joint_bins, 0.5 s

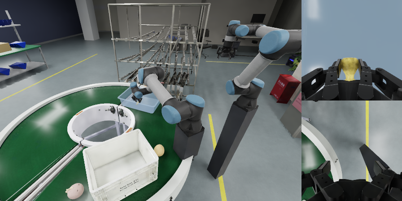R joints -204 -117 116 -90 -89 19, 329 -297 603, 2 0 -100, -68 -73 -2, 85. L joints -180 -11 61 -151 -102 46, 815 384 30, 19 -21 -96, -73 -68 0, 33. Camera -535 871 991, 75 -37 -55, -44 -90 0

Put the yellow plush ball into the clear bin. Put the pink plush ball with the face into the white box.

128 128 128 128 128 128 255 128 100 147 138 128 128 254
